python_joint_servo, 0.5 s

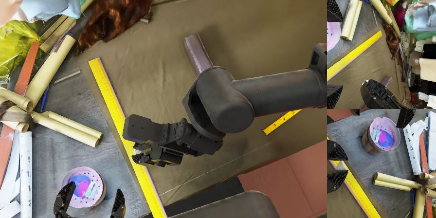R joints -49 -39 73 -125 -92 57 -39, 282 40 154, 18 49 -85, 85 -51 -11, 17. L joints -17 81 -93 -127 39 -25 33, 253 159 152, 73 -51 -46, -53 -84 9, 105. Camera 154 30 1158, 20 -9 -98, -40 -92 0
right.servo_j([-0.852, -0.688, 1.281, -2.184, -1.610, 1.001, -0.684])
right.gripper.move(0.017)
left.servo_j([-0.290, 1.414, -1.614, -2.217, 0.682, -0.435, 0.575])
left.gripper.move(0.105)

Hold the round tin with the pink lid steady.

right.servo_j([-0.842, -0.235, 1.331, -1.874, -1.661, 0.998, -0.901])
right.gripper.move(0.000)
left.servo_j([-0.171, 1.268, -1.677, -1.652, 0.552, -0.860, 0.516])
